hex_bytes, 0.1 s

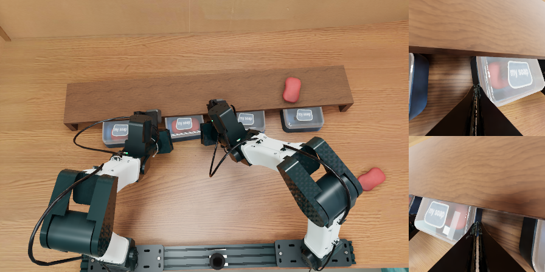R 1 876 359, -43 75 51, 90 33 28, 0. L -130 878 335, 27 75 60, 95 -32 -2, 0. Camera 903, -1 94 35, 100 1 0

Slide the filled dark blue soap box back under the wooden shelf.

80D87D7EE7AE80780EFFF7F178F7E18628157E2FFF
